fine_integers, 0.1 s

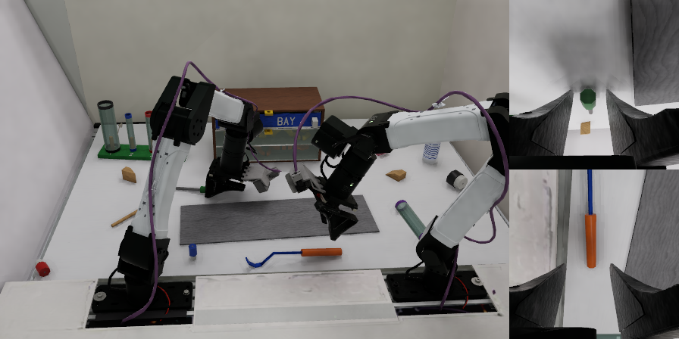R 108 -89 92, -8 48 -88, 99 14 -1, 54. L 369 169 12, 3 18 -98, -97 25 1, 40. Camera -765 120 822, 83 -5 -55, -5 -100 0
10773,-8876,9153,-17867,-20480,-4484,5414,36875,16934,1219,-18343,23750,1803,3985

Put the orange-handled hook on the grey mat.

10817,-8474,8166,-17870,-20481,-4468,4358,36875,16934,1219,-18343,23750,1803,3970
